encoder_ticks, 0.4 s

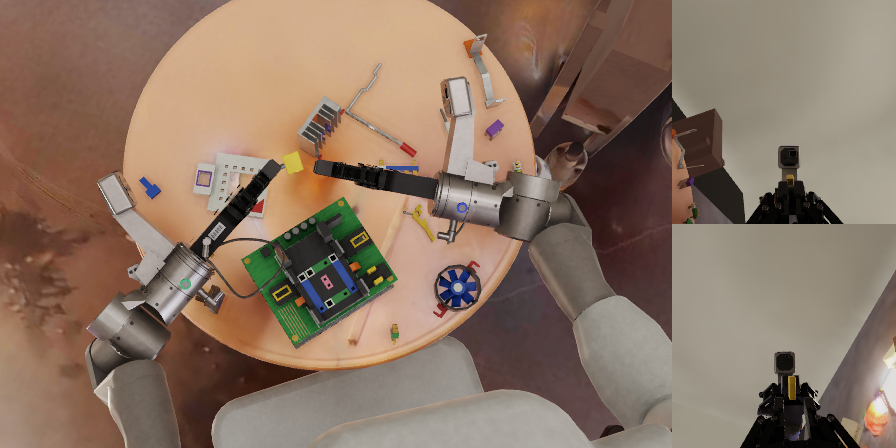R joints 0 15 -10 -69 57 36 57, 413 -48 284, 44 89 13, 31 -1 -95, 19. L joints 1 0 -1 -72 -43 42 -57, 430 12 289, 50 -85 17, -31 1 95, 6. Camera 113 32 1304, 22 -7 -97, -30 -95 0
2044,2217,1939,1259,2701,2462,2693,19,2065,2044,2039,1233,1554,2523,1394,6

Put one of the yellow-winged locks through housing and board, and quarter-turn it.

2052,2212,1936,1265,2699,2460,2689,19,2067,2044,2039,1232,1555,2523,1394,0
